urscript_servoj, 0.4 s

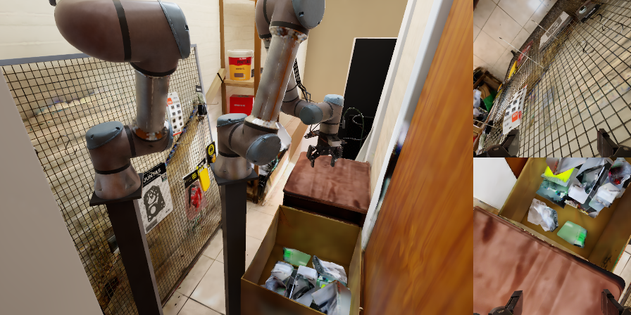R joints -161 -108 -136 -26 90 -58, 1 -636 155, 0 0 -100, 22 98 0, 88. L joints -75 -53 -112 -76 83 14, 372 140 625, 50 0 -87, 0 100 0, 87. Camera -841 14 720, 85 -25 -46, -28 -96 0
servoj([-2.8135, -1.8865, -2.3788, -0.4592, 1.5651, -1.0150]) # right
rq_move(0) # right
servoj([-1.3068, -0.9293, -1.9582, -1.3233, 1.4457, 0.2404]) # left
rq_move(2) # left

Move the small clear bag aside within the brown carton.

servoj([-3.1225, -2.2793, -2.3690, -0.0700, 1.5631, -0.9961]) # right
rq_move(0) # left
